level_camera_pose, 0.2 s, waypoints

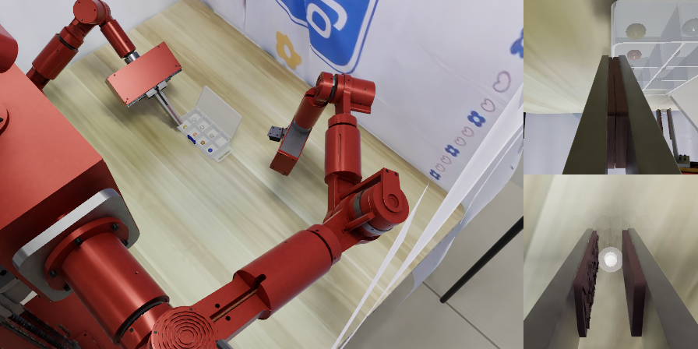R 46 984 621, -22 97 9, 38 0 92, 12. L -203 988 740, 56 60 -57, 73 -2 68, 0. Camera 1024, 0 86 51, 100 0 0
R511746405478597509538500592012 L449747435556560443573498568000

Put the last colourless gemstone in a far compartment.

R511746405479597510539499592007 L449748435554563444573498569000
